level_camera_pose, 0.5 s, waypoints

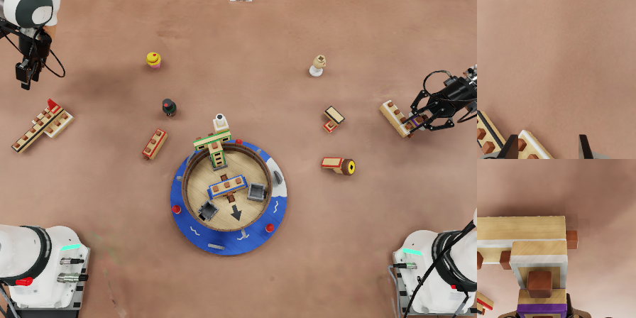R 525 778 374, -62 71 -34, 49 1 -87, 31. L -666 755 517, -51 74 -44, -5 49 87, 55. Camera 849, 0 95 32, 100 0 0
R631694343438571466549501413031 L333689379449574456495549587055

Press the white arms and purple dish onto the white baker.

R631694343439571465549500413000 L337687359455571446436516575055
